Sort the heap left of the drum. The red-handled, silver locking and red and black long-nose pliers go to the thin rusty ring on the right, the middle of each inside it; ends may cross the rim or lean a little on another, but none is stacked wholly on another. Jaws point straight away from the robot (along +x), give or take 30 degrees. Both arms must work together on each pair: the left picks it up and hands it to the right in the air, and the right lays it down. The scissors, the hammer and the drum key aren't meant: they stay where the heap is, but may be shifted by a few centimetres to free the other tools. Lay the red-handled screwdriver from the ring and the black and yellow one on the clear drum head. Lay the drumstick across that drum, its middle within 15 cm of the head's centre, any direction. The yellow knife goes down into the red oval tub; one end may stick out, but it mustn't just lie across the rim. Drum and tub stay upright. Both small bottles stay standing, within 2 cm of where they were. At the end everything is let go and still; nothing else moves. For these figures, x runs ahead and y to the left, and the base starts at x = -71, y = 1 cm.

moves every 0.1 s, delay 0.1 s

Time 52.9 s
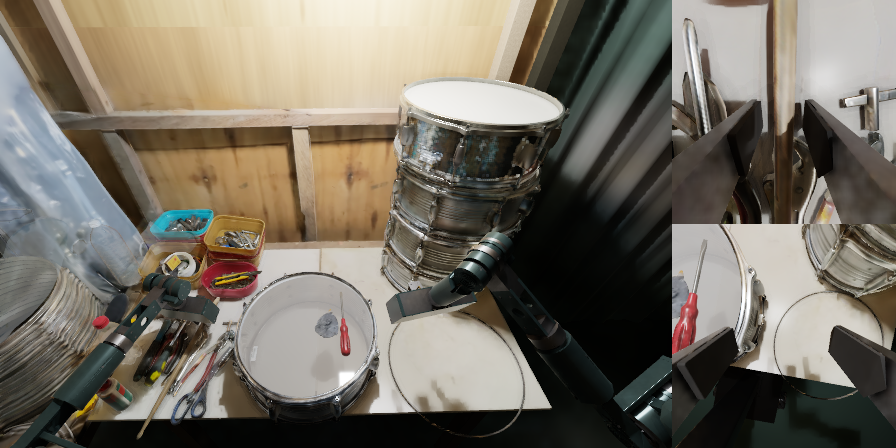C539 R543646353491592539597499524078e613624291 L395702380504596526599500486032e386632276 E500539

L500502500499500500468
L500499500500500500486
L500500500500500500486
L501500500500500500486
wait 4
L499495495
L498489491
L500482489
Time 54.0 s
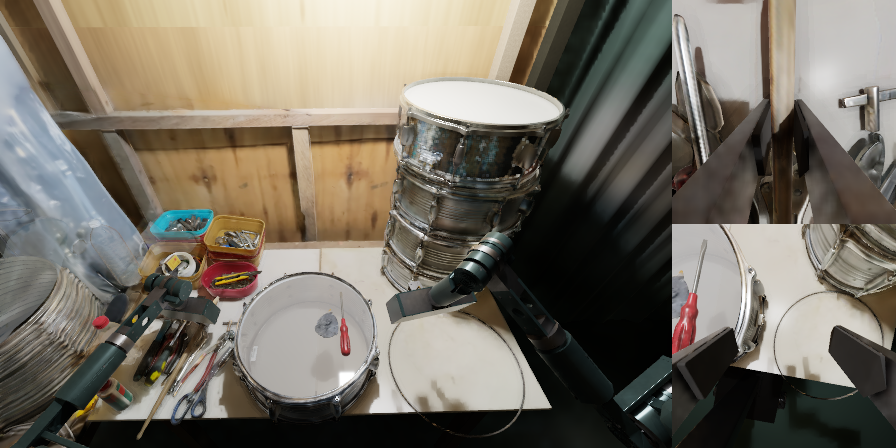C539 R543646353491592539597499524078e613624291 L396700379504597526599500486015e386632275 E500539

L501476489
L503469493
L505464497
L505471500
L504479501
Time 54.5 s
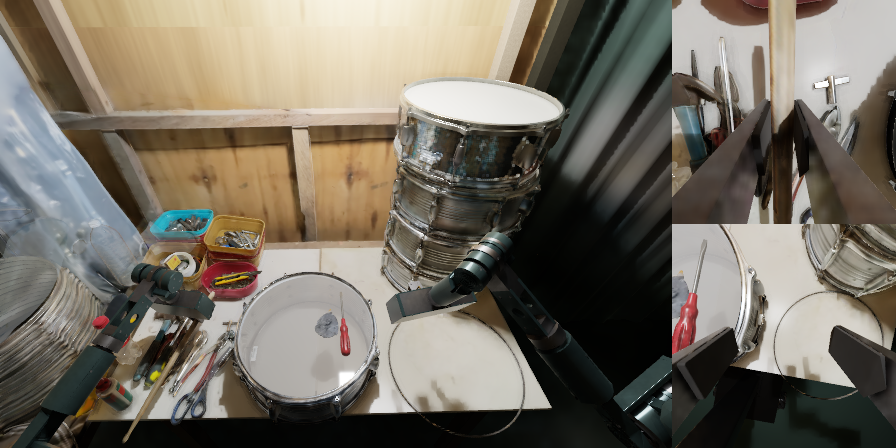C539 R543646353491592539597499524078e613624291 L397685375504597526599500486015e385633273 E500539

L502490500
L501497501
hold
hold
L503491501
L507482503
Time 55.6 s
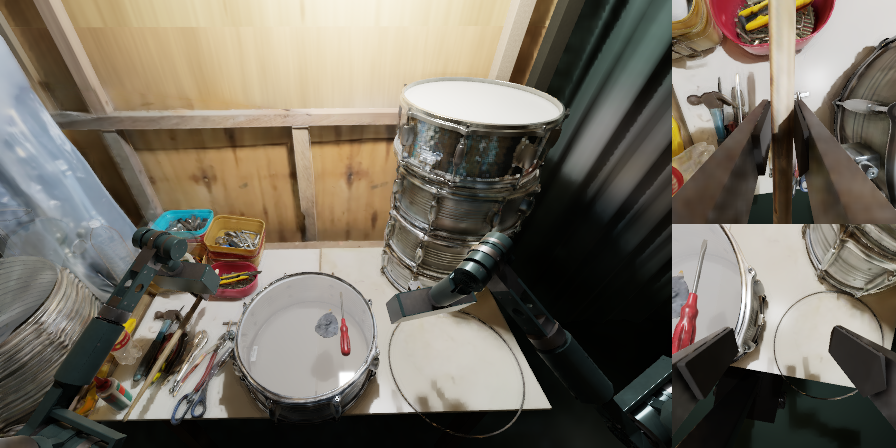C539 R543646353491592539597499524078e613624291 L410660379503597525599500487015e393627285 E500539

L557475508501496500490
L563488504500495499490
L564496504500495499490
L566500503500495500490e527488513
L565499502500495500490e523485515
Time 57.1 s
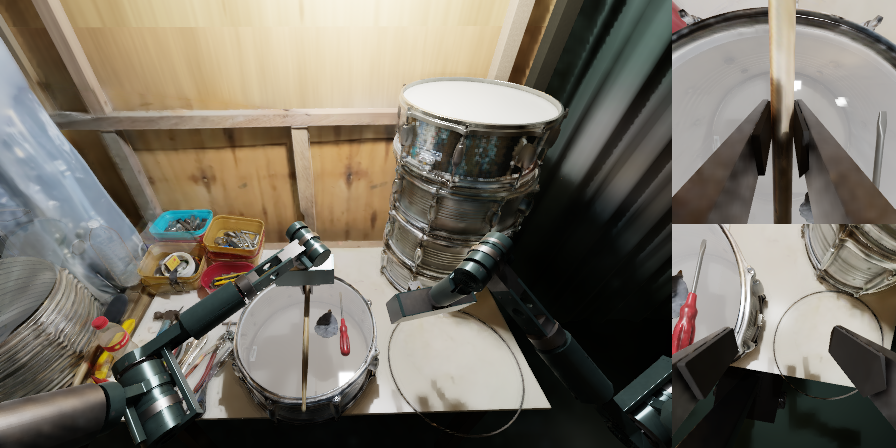C539 R543646353491592539597499524078e613624291 L477666385498597526600500507021e424611302 E500539

L499499502501500500507
hold
hold
hold
hold
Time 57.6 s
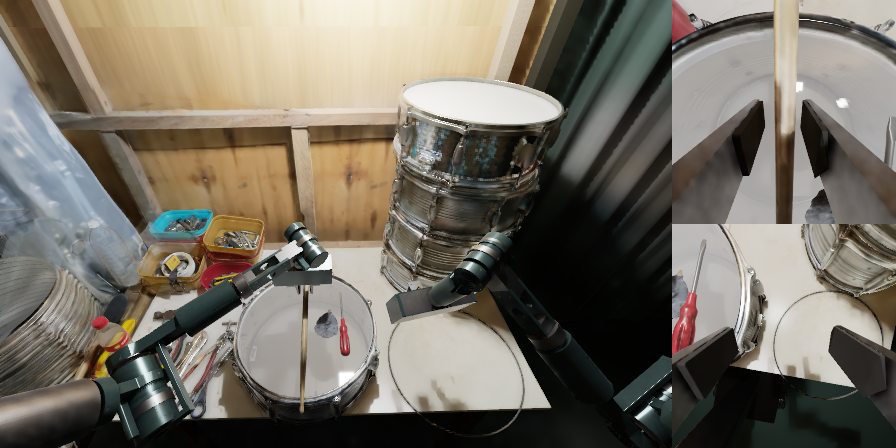C539 R543646353491592539597499524078e613624291 L476665385498597526600500507029e420610304 E500539

L500490500
L500481500
L488472496
L477466492e470495511
L459480487e454505504
L444495483
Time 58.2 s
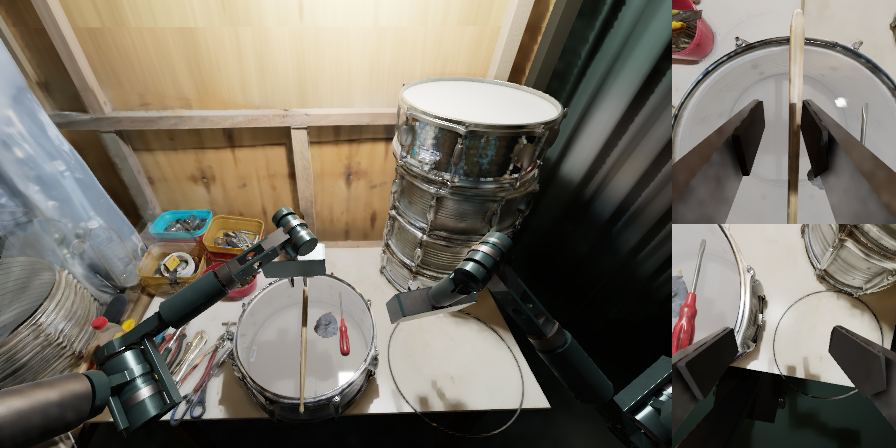C539 R543646353491592539597499524078e613624291 L469652381499596527600499506029e411611304 E500539

L439504479
L440503479
L440503479
L440503479
L440502478
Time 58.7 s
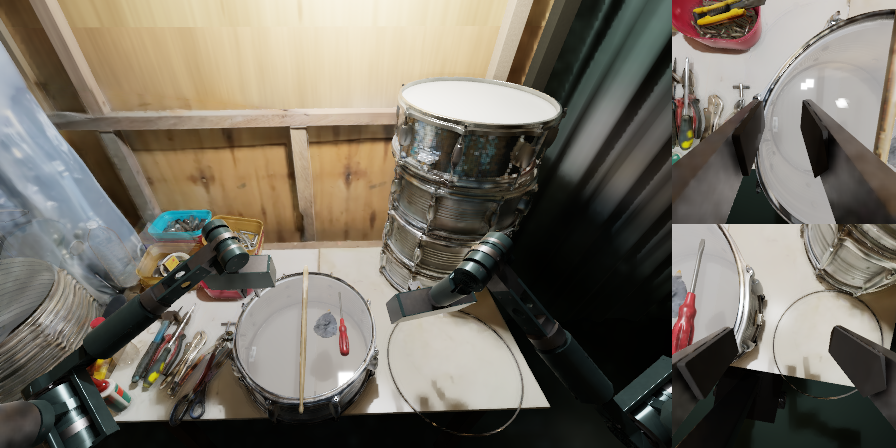C539 R543646353491592539597499524078e613624291 L437653369499596527600499507029e386619294 E500539

L440502478
L440503478500500501505e461509467
L441505478500500501505e463507464
L444513476498500501500
L445520475497501502500
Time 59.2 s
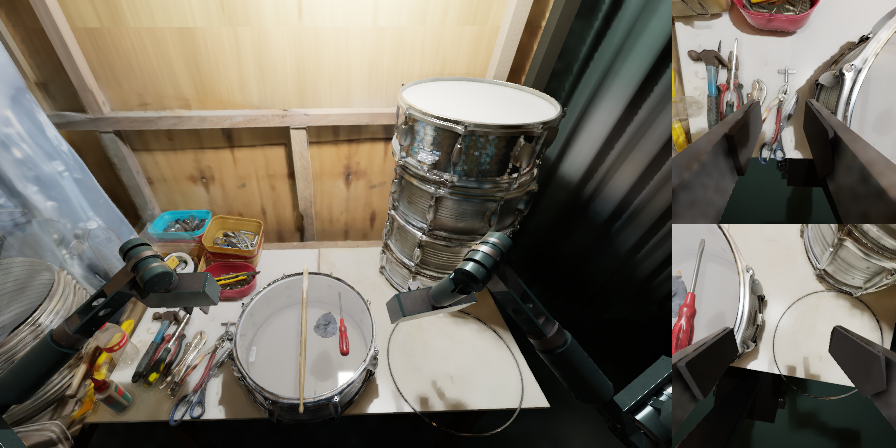C539 R543646353491592539597499524078e613624291 L407656357498597525600501506033e365623277 E500539

L451530474494504505500
L456539473491507507500
L462544473490508508500
L464547473490507508500e488500479
L468545476491506507500e492501482
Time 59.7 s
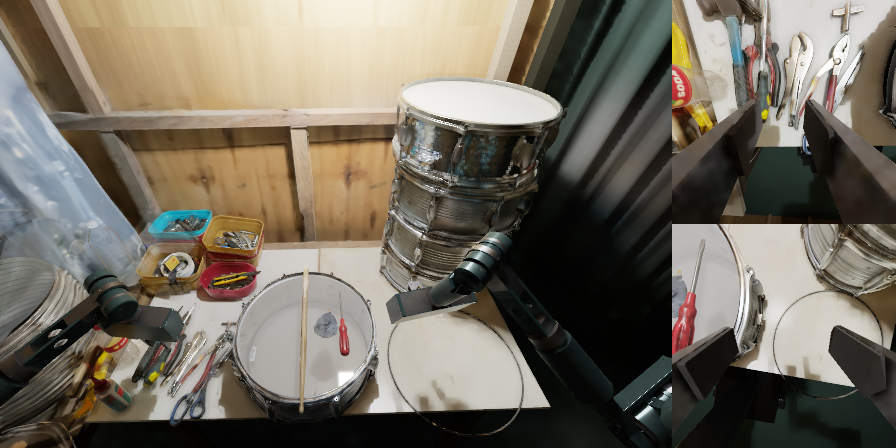C539 R543646353491592539597499524078e613624291 L385676343489599512599512493033e352622263 E500539

L471542477491506506500
L478530483493505505500
L485520488496503504500
L493510494498502502500
L498503498
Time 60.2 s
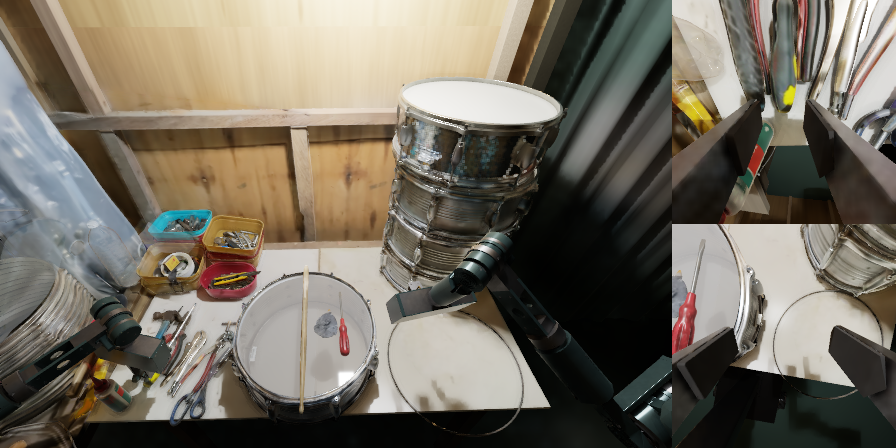C539 R543646353491592539597499524078e613624291 L375690335483598503597518485033e349622258 E500539

hold
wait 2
L500507499500499500500
L500514498
L500518498500498499500
L500518498
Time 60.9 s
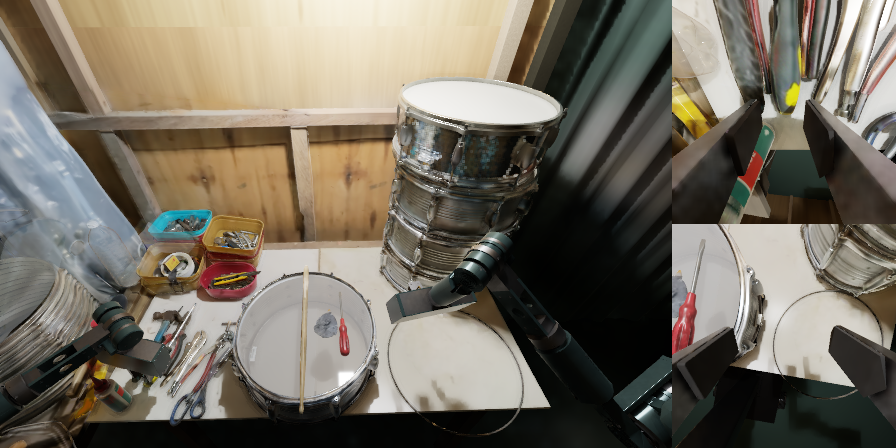C539 R543646353491592539597499524078e613624291 L375694335483598502597517486033e349622257 E500539

L498516499
L498514499
L498513499
L498512500
L499507500500500500467
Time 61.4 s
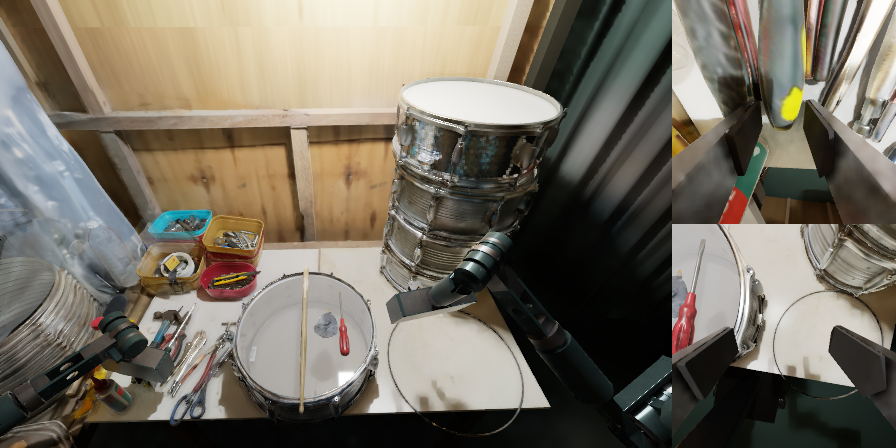C539 R543646353491592539597499524078e613624291 L374701335483598502598517487033e350623256 E500539

L500502500500500500467
L500500500500500500472
L500500500500500500472
L500500500500500500472
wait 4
L501493500
L502486499
L504480501
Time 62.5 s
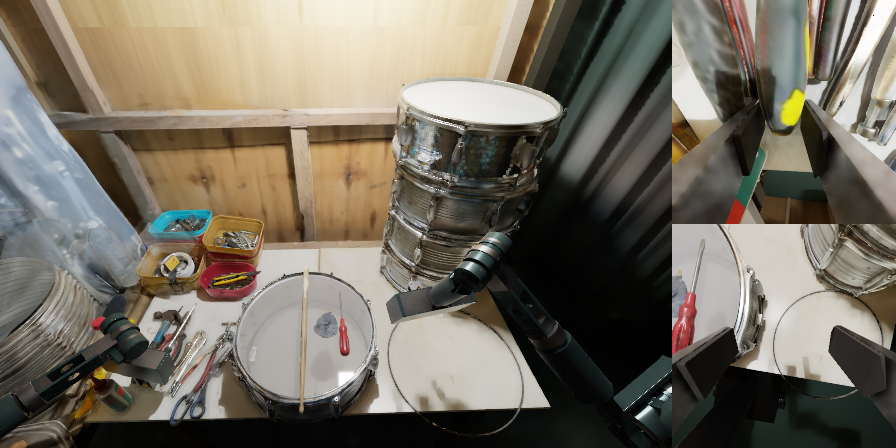C539 R543646353491592539597499524078e613624291 L375700334483599502598517486028e350623256 E500539

L505476502
L508469504
L511465505
L509472506
L507480505
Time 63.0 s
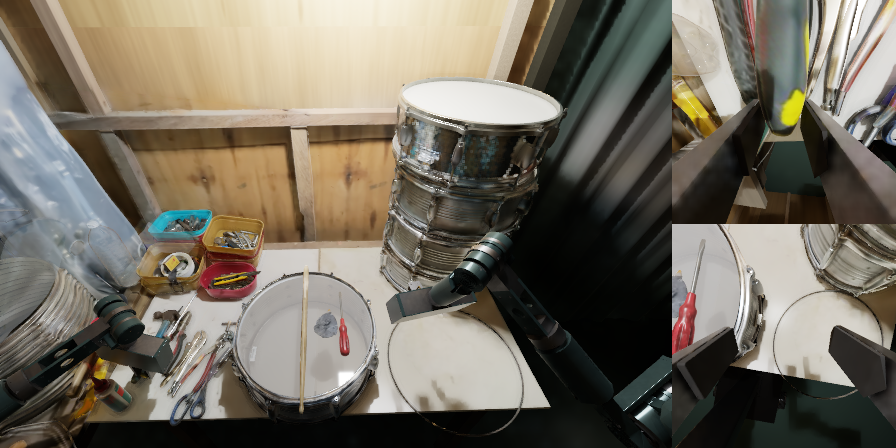C539 R543646353491592539597499524078e613624291 L378685336483598502598517487028e350622259 E500539

L503490502e505503502
L501497501e504504499
hold
hold
hold
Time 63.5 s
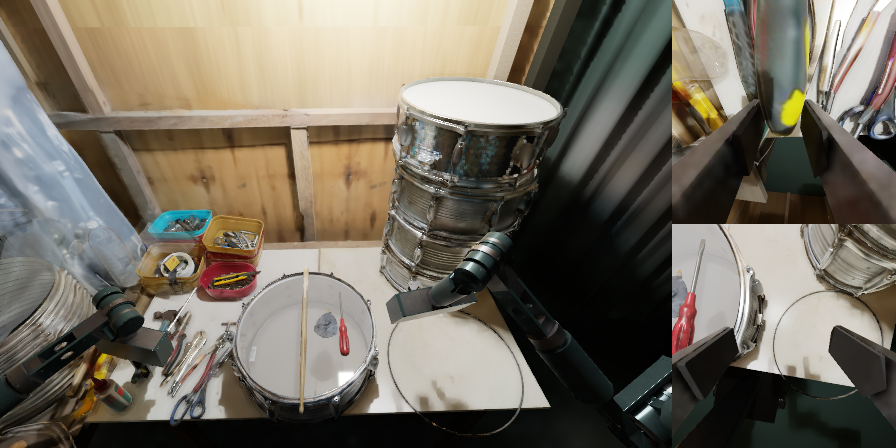C539 R543646353491592539597499524078e613624291 L379683337483599502598517487028e352623262 E500539

L507494501
L515488502
L527476504
L537467505
L545462508
L548459508
